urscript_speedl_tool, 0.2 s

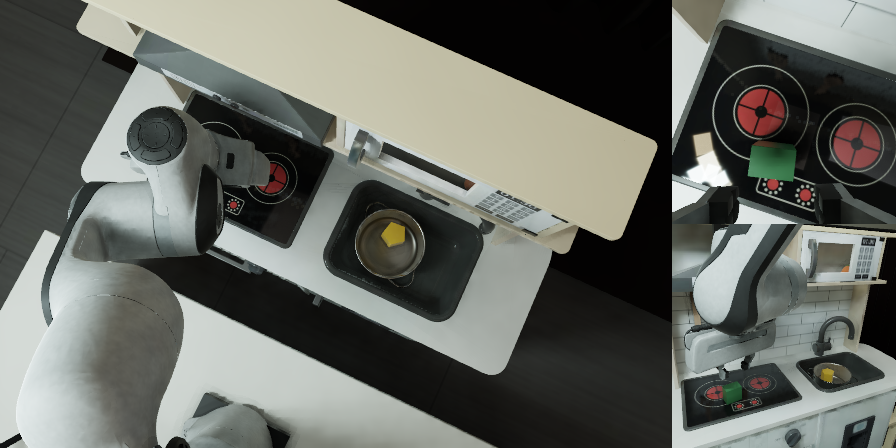R -197 963 234, 1 100 9, 100 0 -9, 43. Camera 1055, 0 99 16, 100 0 0

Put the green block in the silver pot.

speedl(in_tool([0.004, -0.006, -0.001, 0.00, 0.01, 0.01]), a=5)
rq_move(107)
